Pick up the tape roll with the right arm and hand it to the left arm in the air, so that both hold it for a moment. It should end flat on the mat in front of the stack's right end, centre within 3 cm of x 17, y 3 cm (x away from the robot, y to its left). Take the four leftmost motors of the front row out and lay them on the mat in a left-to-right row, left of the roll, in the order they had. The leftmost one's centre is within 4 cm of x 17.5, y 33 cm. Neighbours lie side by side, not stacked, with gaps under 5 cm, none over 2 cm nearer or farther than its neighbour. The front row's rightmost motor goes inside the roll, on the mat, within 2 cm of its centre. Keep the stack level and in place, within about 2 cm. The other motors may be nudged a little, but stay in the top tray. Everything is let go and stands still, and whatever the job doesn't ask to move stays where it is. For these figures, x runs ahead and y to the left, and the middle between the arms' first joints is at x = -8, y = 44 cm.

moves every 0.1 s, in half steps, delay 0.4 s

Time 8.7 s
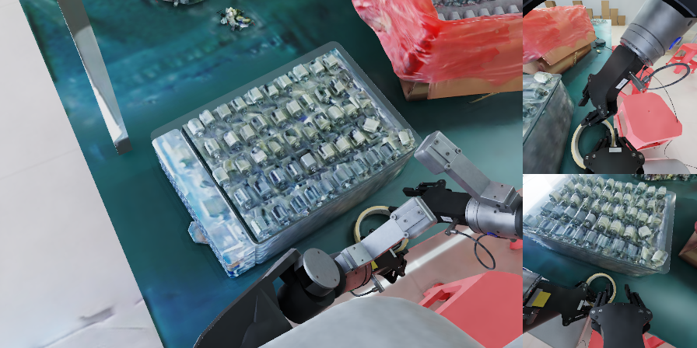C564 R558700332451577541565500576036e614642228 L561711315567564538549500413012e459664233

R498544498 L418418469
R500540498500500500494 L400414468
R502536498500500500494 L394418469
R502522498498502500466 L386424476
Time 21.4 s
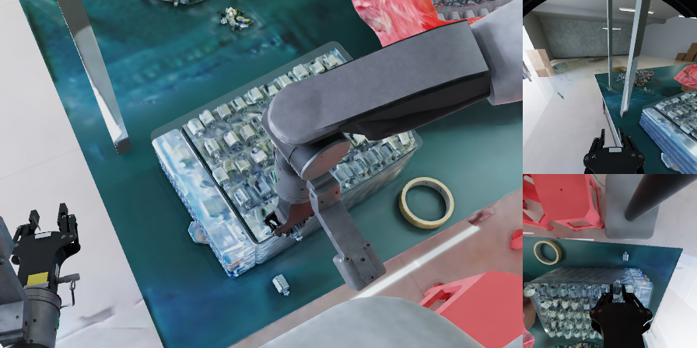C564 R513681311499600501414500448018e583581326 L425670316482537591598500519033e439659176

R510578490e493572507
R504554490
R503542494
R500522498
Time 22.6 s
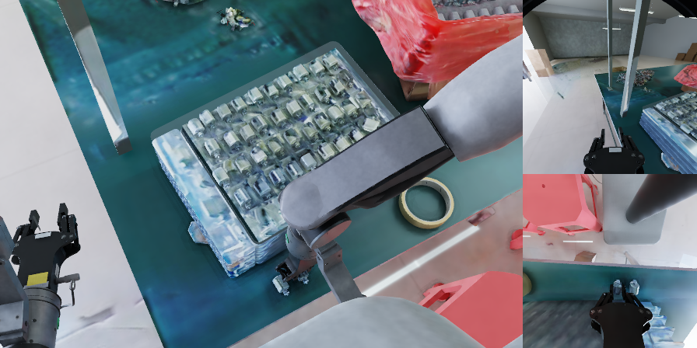C564 R517713305499600500413499450018e578601329 L425670316482537591598500519033e439659176

R502458500
R498418502
R497388504
R493374517e548450482
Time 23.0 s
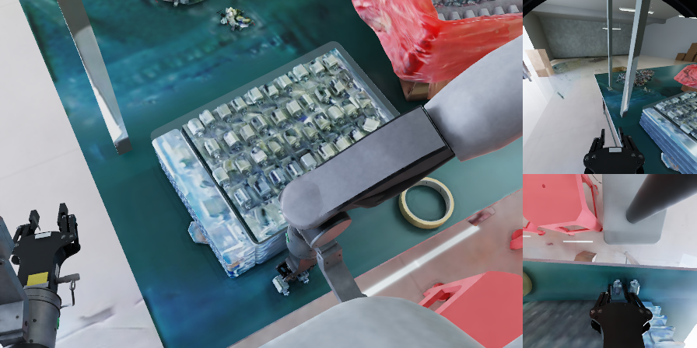C564 R517712305500600500413500450027e579600329 L425670316482537591598500519033e439659176

R492374525
R483408562504496503500
R474442599504490503500
R482476592
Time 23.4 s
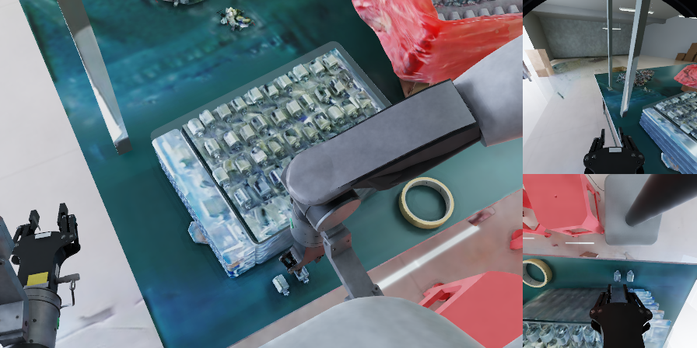C564 R518695305501600499413500450027e585593327 L425670316482537591598500519033e439659176

R486496567502498502500
R491502529e488480500
R497502508e490478500
hold
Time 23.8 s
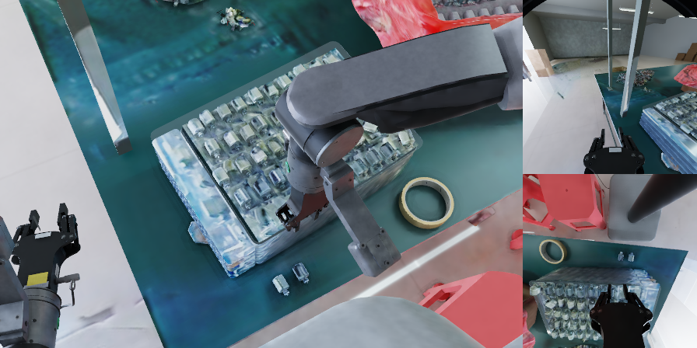C564 R516679318500600500416500446027e590587325 L425670316482537591598500519033e439659176

hold
hold
hold
hold
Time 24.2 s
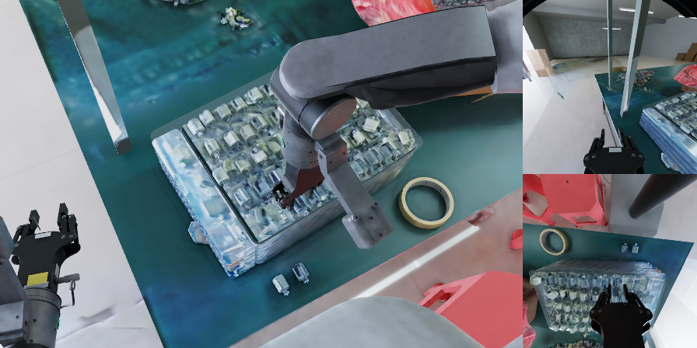C564 R514679324500600500416500445027e588584325 L425670316482537591598500519033e439659176

hold
R498510500500498500500
R498522500500494500500
R500526498
R503522496e487492502
R502518498e487488502
R503512505
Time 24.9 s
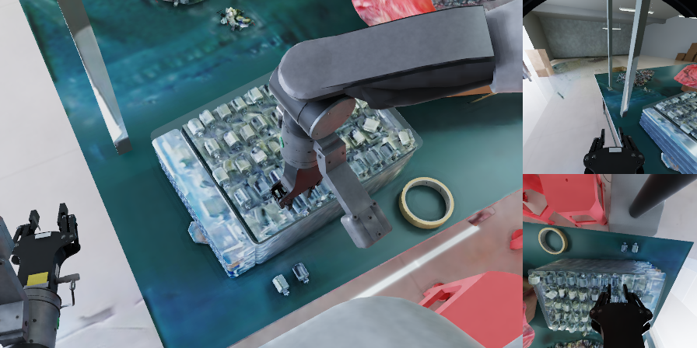C564 R514680324499600500417499444027e588584325 L425670316482537591598500519033e439659176

R502512502
R500514498
R503514496
R502510498
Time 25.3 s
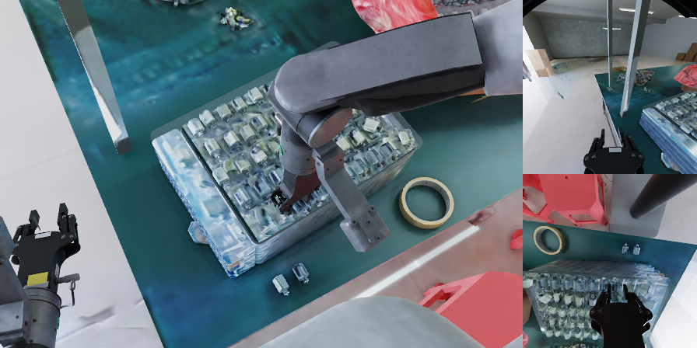C564 R514684324499600500418500443027e585584326 L425670316482537591598500519033e439659176

R502506500500500500484
R500504500500500500484
R500504500500500500490
R502504500500500500493
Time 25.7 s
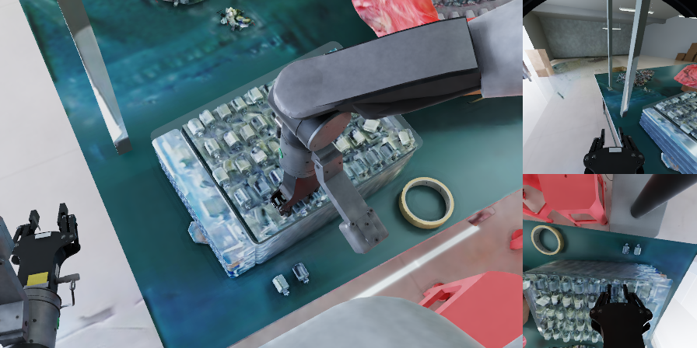C564 R514686324499600500418499443027e585584326 L425670316482537591598500519033e439659176

R502480498500500500493
R503458496500500500493
R529458464500506500490
R557470431502512500490
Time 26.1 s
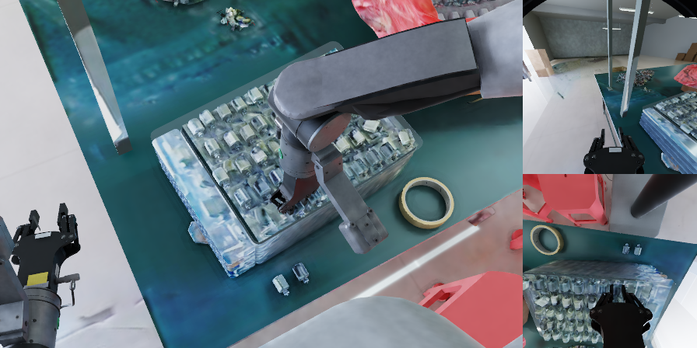C564 R514686324499600500418499443018e585584326 L425670316482537591598500519033e439659176

R557530429500510500504
R542580444500506502500
R529614462496504497490
R516624476494500497490
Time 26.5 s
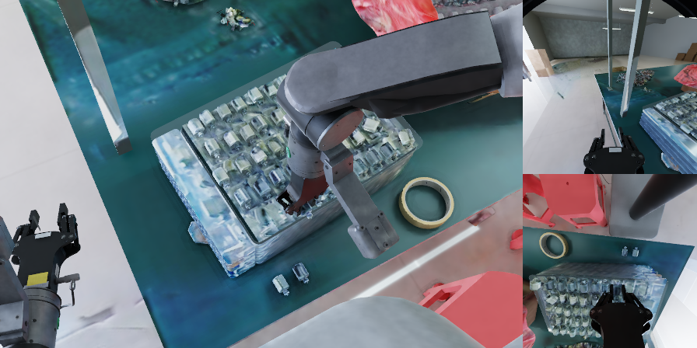C564 R520680317500600500415500448018e590584324 L425670316482537591598500519033e439659176

R510602490496498497504e481572515
R510578490e495568507
R504556490496502499490
R503542492
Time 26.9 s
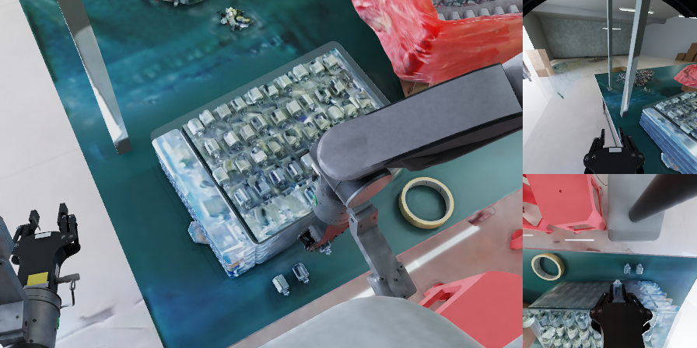C564 R524699311498600502413499450018e593591324 L425670316482537591598500519033e439659176

R501522496500500500504
R503508496
R500502498500500498490
hold
